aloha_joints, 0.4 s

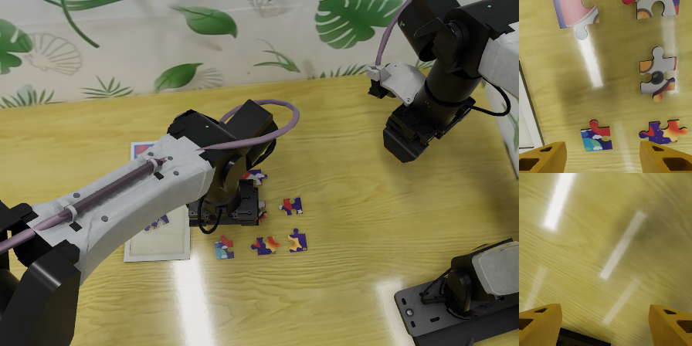R joints 4 82 65 -74 0 -21, 233 -294 142, 0 0 -100, 43 -90 -1, 55. L joints -54 113 83 -59 1 -38, 218 11 62, 0 -2 -100, -26 -96 2, 47. Camera -14 23 753, 38 -11 -92, -28 -96 0
[-0.940, 1.978, 1.443, -1.021, 0.017, -0.669, 0.50, 0.069, 1.423, 1.137, -1.288, 0.005, -0.372, 0.59]

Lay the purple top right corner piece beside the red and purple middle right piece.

[-0.631, 1.830, 1.235, -0.984, -0.002, -0.126, 0.45, 0.069, 1.423, 1.137, -1.288, 0.005, -0.372, 0.60]
